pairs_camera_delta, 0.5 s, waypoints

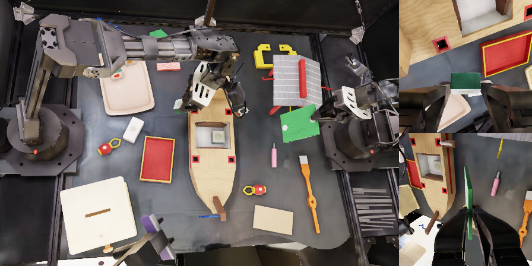R 297 -41 752, -67 21 71, 74 18 65, 5. L -42 -82 807, -47 49 74, -17 77 -61, 35. Camera 861, 18 -31 -93

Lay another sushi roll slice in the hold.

R: position x=+0 y=+0 z=+0 rotation rx=+0.0 ry=+0.1 rz=-0.1 grip=-5 | L: position x=+55 y=+55 z=-1 rotation rx=+16.5 ry=-4.4 rz=-7.2 grip=-35
